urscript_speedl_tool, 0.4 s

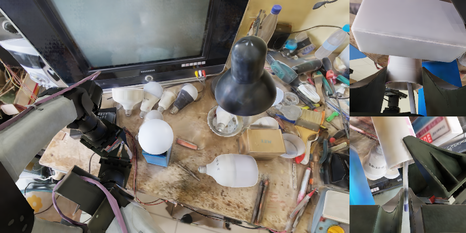R -162 516 150, -17 71 68, -93 -34 12, 6. L -184 571 163, 15 98 -12, 55 2 84, 49. Camera 628, 0 89 45, 100 0 0

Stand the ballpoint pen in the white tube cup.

speedl(in_tool([0.009, -0.001, 0.010, 0.01, 0.00, 0.00]), a=5) # right
rq_move(253) # right
speedl(in_tool([0.000, 0.000, 0.000, 0.00, 0.00, 0.00]), a=5) # left
rq_move(136) # left
